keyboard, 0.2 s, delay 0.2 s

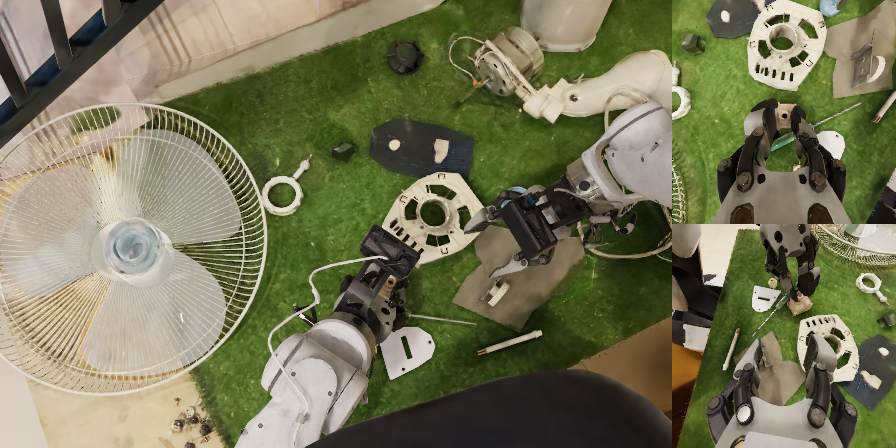R 193 982 230, -76 52 -40, -46 0 89, 60. L 75 1025 201, 41 68 61, 83 0 -56, 16. Camera 1074, 0 96 26, 100 0 0

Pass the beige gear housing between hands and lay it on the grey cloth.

R> a3 r1 w5 k1 e2 j2 z7 L> x16
